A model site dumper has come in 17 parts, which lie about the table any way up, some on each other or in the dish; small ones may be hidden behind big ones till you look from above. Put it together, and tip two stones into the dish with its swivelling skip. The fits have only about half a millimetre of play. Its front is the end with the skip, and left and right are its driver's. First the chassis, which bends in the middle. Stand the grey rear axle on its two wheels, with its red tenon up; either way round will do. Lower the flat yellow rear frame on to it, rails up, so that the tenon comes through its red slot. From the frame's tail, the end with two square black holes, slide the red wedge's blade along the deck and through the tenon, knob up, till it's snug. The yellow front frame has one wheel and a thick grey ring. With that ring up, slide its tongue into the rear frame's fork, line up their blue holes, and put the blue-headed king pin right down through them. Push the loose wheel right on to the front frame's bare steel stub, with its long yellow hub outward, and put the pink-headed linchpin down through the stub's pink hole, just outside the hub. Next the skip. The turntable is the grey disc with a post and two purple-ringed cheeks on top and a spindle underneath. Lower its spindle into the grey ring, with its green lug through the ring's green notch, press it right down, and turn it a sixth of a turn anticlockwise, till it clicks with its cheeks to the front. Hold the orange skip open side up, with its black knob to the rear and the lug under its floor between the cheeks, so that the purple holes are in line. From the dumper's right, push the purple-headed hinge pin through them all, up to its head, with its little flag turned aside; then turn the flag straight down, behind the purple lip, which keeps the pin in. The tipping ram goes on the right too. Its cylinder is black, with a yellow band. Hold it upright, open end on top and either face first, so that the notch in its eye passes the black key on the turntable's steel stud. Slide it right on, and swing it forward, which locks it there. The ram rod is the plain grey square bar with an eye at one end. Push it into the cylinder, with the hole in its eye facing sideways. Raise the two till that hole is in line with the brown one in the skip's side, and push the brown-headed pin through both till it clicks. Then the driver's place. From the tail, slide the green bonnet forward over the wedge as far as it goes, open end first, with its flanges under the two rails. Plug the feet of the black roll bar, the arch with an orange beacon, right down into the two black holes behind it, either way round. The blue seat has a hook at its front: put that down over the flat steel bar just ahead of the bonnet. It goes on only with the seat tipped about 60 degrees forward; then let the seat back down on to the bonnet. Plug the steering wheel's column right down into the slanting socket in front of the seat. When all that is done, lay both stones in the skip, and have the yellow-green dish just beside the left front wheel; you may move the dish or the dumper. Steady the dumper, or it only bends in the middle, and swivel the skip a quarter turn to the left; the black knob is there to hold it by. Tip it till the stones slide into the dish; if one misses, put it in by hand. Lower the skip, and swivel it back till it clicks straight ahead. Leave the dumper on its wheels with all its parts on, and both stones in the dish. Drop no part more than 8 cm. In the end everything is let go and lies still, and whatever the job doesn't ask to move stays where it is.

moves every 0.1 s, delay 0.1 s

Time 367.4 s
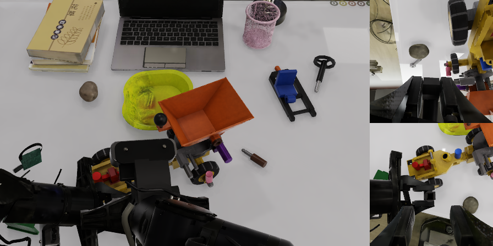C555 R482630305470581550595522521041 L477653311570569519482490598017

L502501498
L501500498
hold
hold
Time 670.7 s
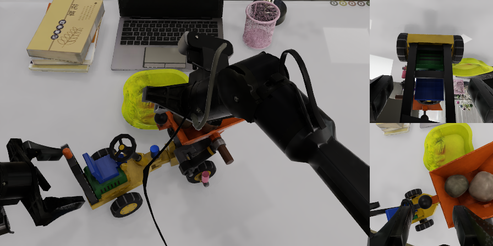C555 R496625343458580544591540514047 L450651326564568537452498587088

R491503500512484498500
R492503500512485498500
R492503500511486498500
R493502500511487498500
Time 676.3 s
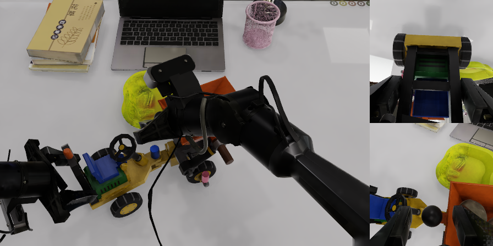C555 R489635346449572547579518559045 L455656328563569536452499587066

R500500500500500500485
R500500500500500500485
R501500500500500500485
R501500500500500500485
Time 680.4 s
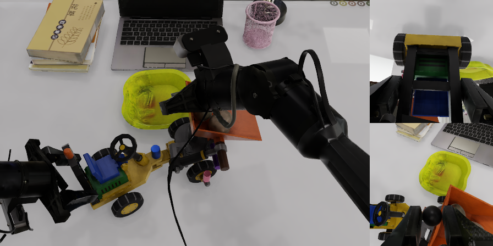C555 R501625352454572552584517551023 L456656328564569535452499588066

R493503494497500502490
R493504494496500502490
R493504494496500502490
R494504495496500502490
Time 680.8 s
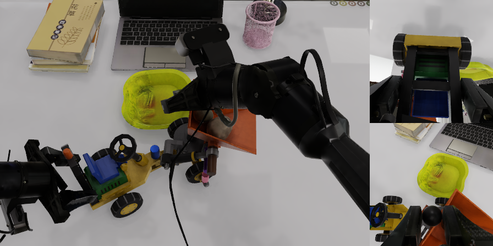C555 R501625353454571553584516551023 L455656328563569535452500587066

R494504495497500502490
R495503496
R496503496
R497503497
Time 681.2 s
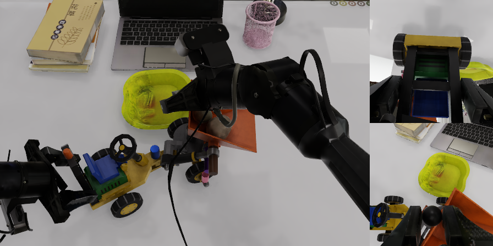C555 R501625353454571553584517551023 L455656328563569535452500587066

R497503497
R497503498
R498503498
R499503498
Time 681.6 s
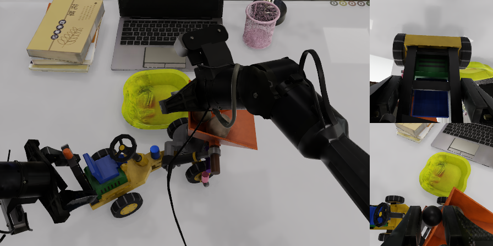C555 R500625352454572552584517551023 L455656328563569536452500587066

R499502499
R499502499
R499502499
R500502499
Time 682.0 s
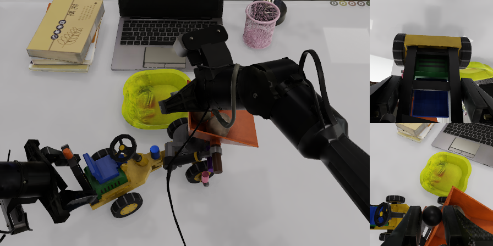C555 R500625352453572552584518551023 L455656328563569536452500587066

hold
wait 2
R499502501
R497503501
R492505502500499499490
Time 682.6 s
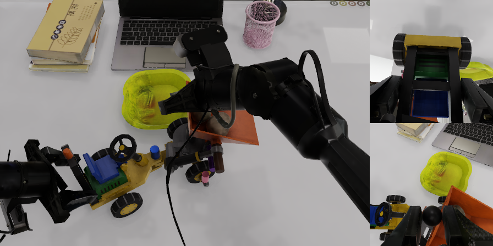C555 R500625352453572552584518551023 L455656328563569536452499587066

R488507502
R485509501501497499490
R483510500501497500490
R482512499500497500490
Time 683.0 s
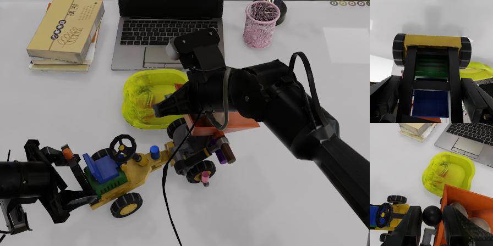C555 R497626352453571552583516553023 L455656328563569536452499588066

R480515497499497500490
R480518494497497501490
R482519492496498501490
R484519492496499501490
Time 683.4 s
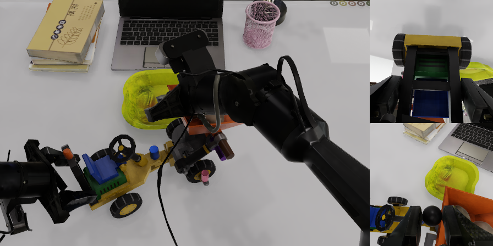C555 R494627352451570552581513558023 L455656328563569535452499588066

R486519491495499502490
R488518490495500502490
R489517491495500502490
R492514493496500502490
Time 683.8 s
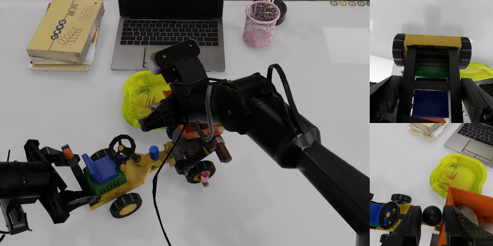C555 R491630350450570551579513560023 L455656328563569535452499588066

R494511494496501502490
R496510493496500501490
R497509493496501501490
R497508494496501501490
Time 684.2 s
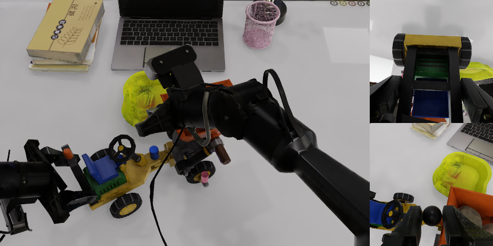C555 R489632349449570550579514560023 L455656328563569535452499588066

R498508495496501501490
R498507495496501501490
R498507495496501500490
R498507495496501500490
R499507496496501500490
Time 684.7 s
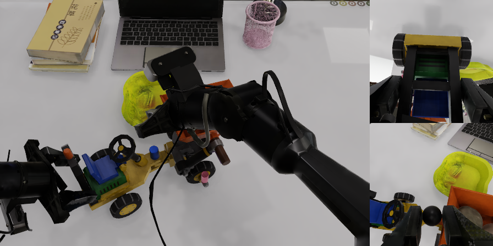C555 R489632348449570550579515560023 L455656328563569535452499588066

R499506496497501500490
R500506497
R500505498
R501503499
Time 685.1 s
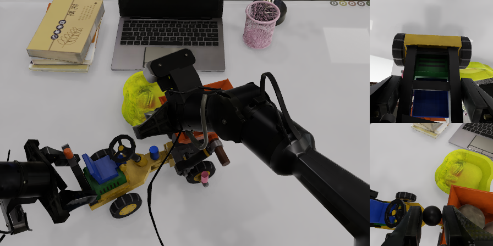C555 R489633347449570549579517559023 L455656328563569536452499588066

R501503500
R501502500
R501502500
R501502500
R501502500
R501502500
hold
R501502498499499499490
R501503496
R503504491498499500490
R505505486
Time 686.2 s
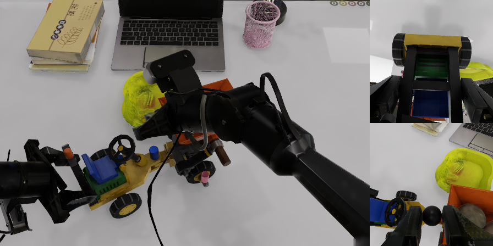C555 R489633347449571548579517559023 L455656328563569536452499588066

R509504482
R512504481
R515504483
R517504485499501499490
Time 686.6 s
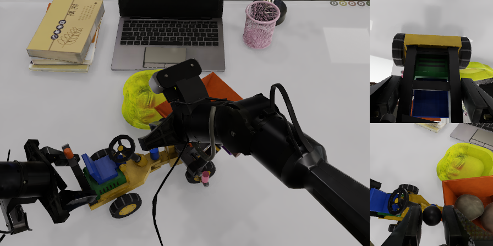C555 R491634342448571548579518559023 L455656328563569536452499588066

R519505488
R521505490498503499490
R523505493499503499490
R524505494499504499490
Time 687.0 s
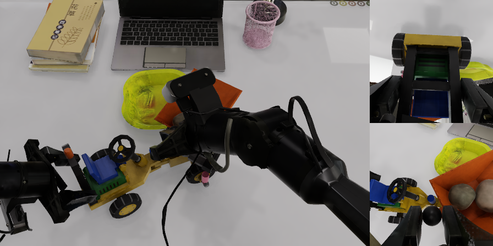C555 R496634338449571549580518557023 L455656328563569536452499588066

R525505497499504499490
R524505499499504498490
R521506501499503498490
R520506502499503497490
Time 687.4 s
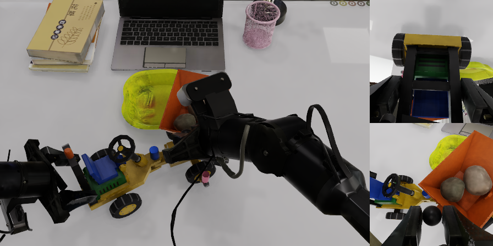C555 R501634337450570550582520554023 L455656328563569536452499588066

R520505503499503497490
R520505503499503497490
R521506504499503497490
R521506505500503497490
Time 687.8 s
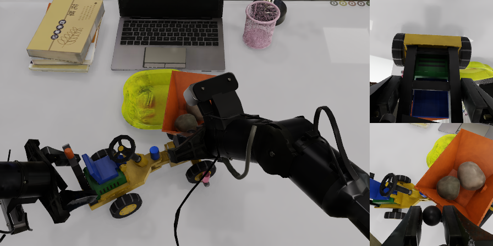C555 R503634337450570551583521552023 L455656328563569536452499588066

R521506505500503497490
R519506505500503496490
R517505505500503496490
R516505505499502496490
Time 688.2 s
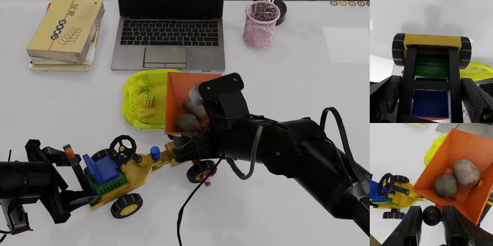C555 R504634337450570552583521551023 L456656328563569535452499588066

R516505505500502496490
R515505505500502496490
R515505505500502496490
R513505504500501497490
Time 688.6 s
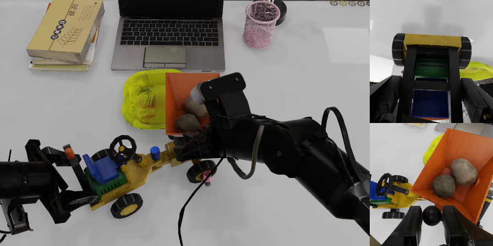C555 R505634337451570552584521550023 L456656328563569535452499588066

R510505504
R505504503
R501504502
R499504501
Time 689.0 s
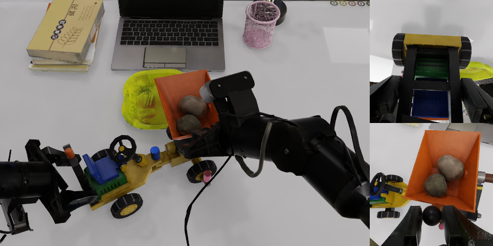C555 R509634338453571552585520549023 L456656328563569535452499588066

R499503501
R499503501
R499503501
R499503501
R499503501
R499503501
R499503501
R499503501
R501502502500500499490
R504500503500501498490
R506500504
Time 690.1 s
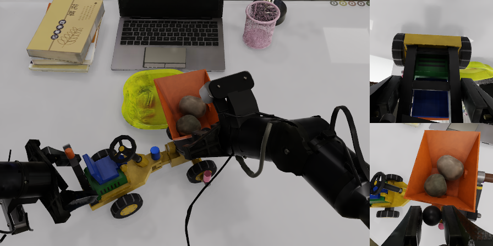C555 R509634338453571552585520549022 L456656328563569535452499588066

R508500505500502498490
R507500505
R504500504
R501500503
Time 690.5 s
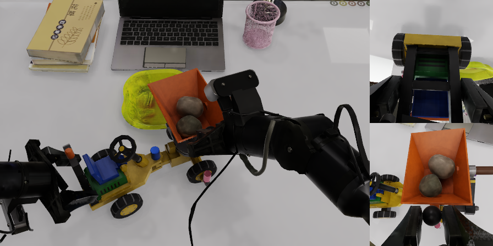C555 R511634339455572553586519547022 L456656328563569535452499588066

R500500502
hold
hold
hold
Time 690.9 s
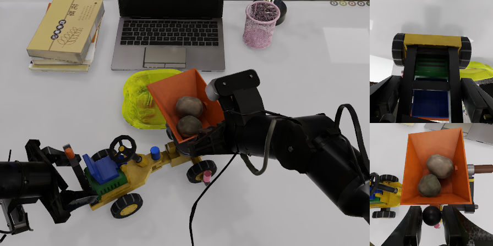C555 R511634339455572553586519547022 L456656328563569535452499588066

hold
hold
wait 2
R498498503
R496496505
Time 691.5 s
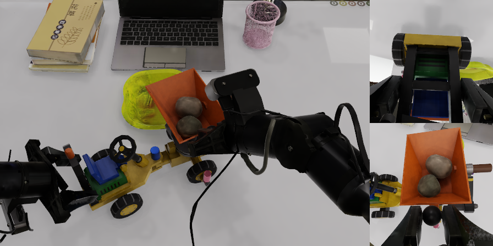C555 R511634339456572553586518547022 L456656328563569535452499588066

R493491509
R490486514
R488482520
R486479523503500502490
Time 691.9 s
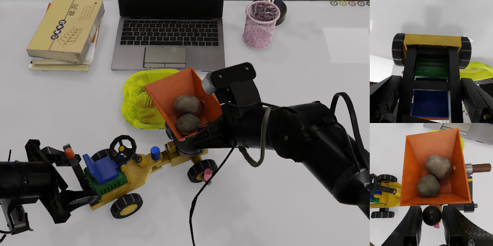C555 R511633341457575551586518547022 L456656328563569535452499588066

R484478525504501503490
R483478526504501504490
R484481525503501503490
R485486522502500502490
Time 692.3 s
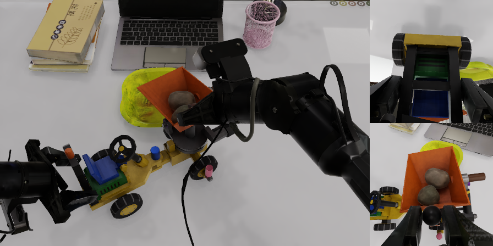C555 R507627349456573552586518547022 L456656328563569535452499588066

R488492516
R490496511
R492498508
R493499506
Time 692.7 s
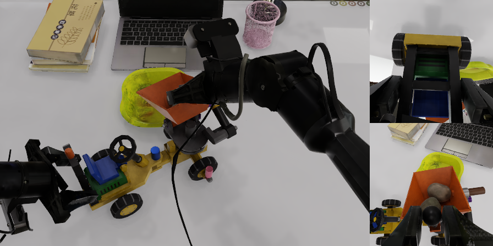C555 R504624355455572554586519547022 L456656328563569535452499588066

R494500505
R495500503
R496500503
R496500503
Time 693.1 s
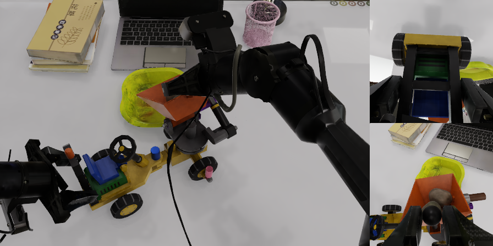C555 R502623358455571554586519547022 L456656328563569535452499588066

R497501501
R499501498
R500502496
R500502495
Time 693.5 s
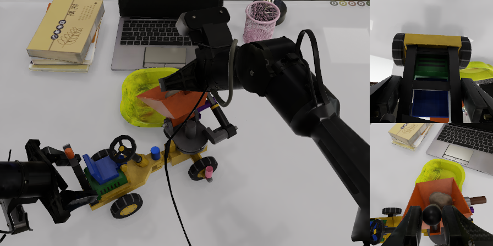C555 R501623360455571554586519547022 L456656328563569535452499588066

R500502495
R500502495
R500502496
R500502496
R501502496
R501502496
R500502496
R500502496
R500502496
R500502496
R500502497
R499502498
R497501501
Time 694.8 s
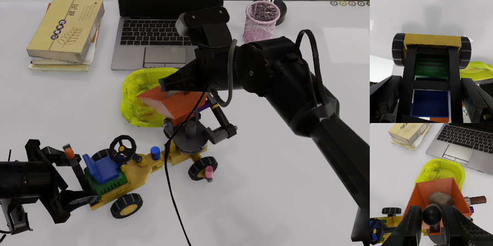C555 R501623360455571554586519547022 L456656328563569535452499588066

R495501504
R494501507
R493501507
R493502507
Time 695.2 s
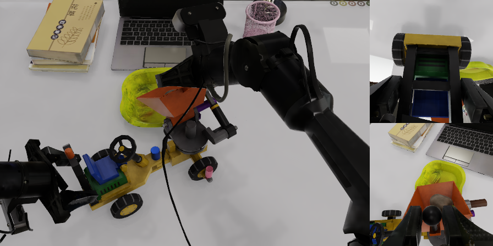C555 R499623362455571554586519547022 L456656328563569535452499588066

R493502507
R494502507
R494503506
R494503505
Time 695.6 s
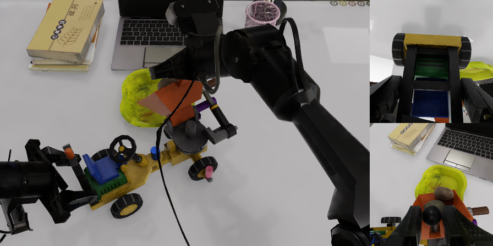C555 R497623367455571555586519547022 L456656328563569535452499588066

R495503505
R495503504
R495503504
R495504504
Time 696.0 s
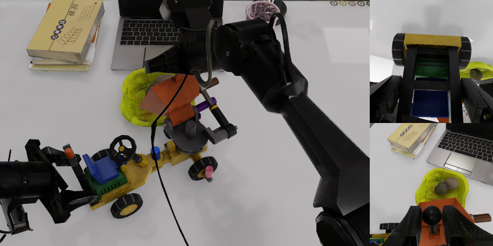C555 R494624370455571555586519547022 L456656328563569535452499588066

R496504503
R498503500
R499502499
R499502499
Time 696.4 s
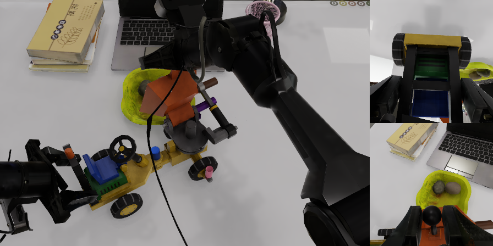C555 R492625373455570555586519547022 L456656328563569535452499588066

R499502499
R499502499
R499503499
R501502498
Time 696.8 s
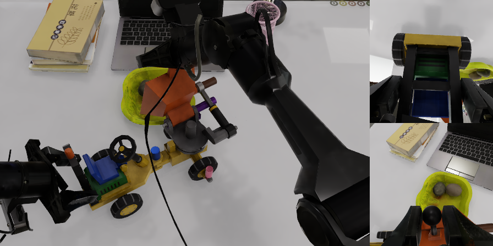C555 R491626375455570554586519547022 L456656328563569535452499588066

R502501496
R502501495
R502501495
R502501495
R502501495
R502501495
R502501495
R502500495
R502501495
R502500495
R502501495
R502501495
R502501495
R502500495
R502500495
R502501495
R502501495
R502501495
R504499492
R506498489
R510495481
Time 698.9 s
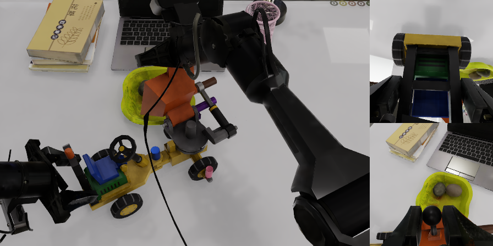C555 R491626375455571554586519547022 L456656328563569535452499588066

R514493474
R518493468
R520494465
R521497464
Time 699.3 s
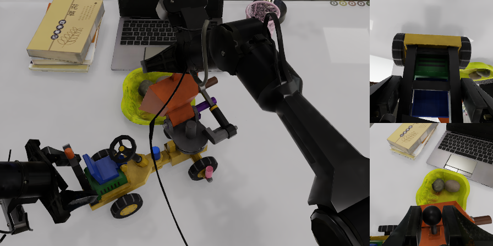C555 R494624370455570555586518547022 L456656328563569535452499588066

R521500464
R520504466
R519507467499500500490
R518510469
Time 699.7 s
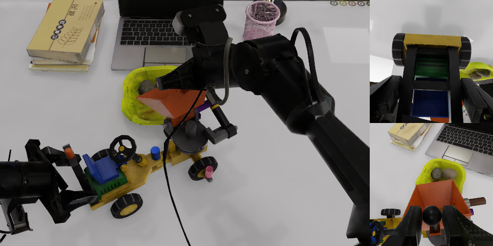C555 R501623360456571554586518547022 L456656328563569535452499588066

R517512470
R515514473
R513514477
R509511483
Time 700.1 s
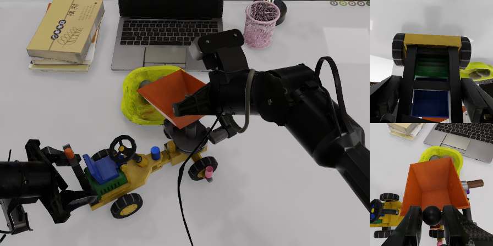C555 R507627349457573553587517547022 L456656328563569535452499588066

R505509488
R503506492
R501502495503501503490
R500498498504501504490
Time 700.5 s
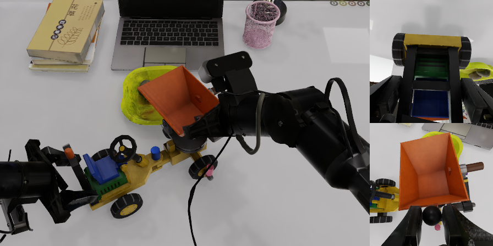C555 R511633344458576550587516547022 L456656328563569535452499588066

R498492500505502505490
R496491501505501505490
R497492499504501505490
R498494498504501504490
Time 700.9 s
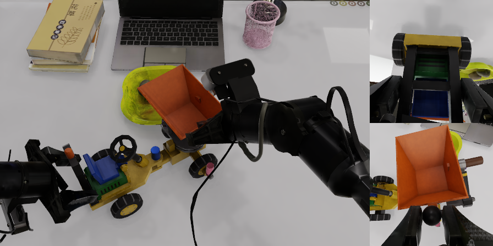C555 R511634343458575551587516547022 L456656328563569535452499588066

R499495497503501504490
R498495497502501503490
R498495498502500503490
R498494498501500503490
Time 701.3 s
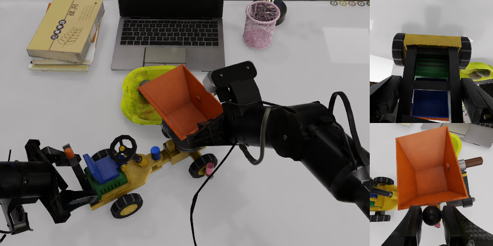C555 R512634342458573553587516547022 L456656328563569535452499588066

R497494498501500503490
R497495498
R498495498
R498495498
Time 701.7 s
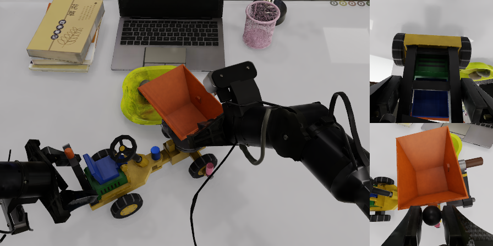C555 R512634342457573553587516547022 L456656328563569535452499588066

R498495499
R498495499
R498495500
R498495500
